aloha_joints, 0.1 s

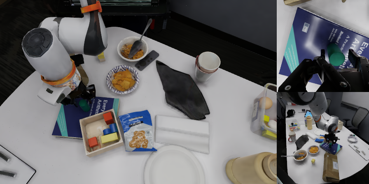R joints -9 45 4 -101 -5 146 -21, 648 -61 93, -1 0 -100, -29 96 1, 52. Camera 922 167 732, -45 -2 -89, -2 100 -1
[-0.164, 0.787, 0.067, -1.763, -0.081, 2.550, -0.359, 0.59]

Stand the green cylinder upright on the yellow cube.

[-0.165, 0.801, 0.067, -1.753, -0.081, 2.568, -0.360, 0.59]
